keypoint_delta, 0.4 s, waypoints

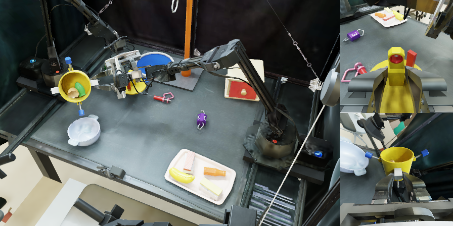R -286 776 872, -99 13 -11, -17 -82 54, 20. L -155 839 961, 43 38 -82, -89 2 -45, 24. Camera 948, 0 74 68, 100 0 0

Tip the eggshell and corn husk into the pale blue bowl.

R500506466492469524503496490 L498506500519500511477503489
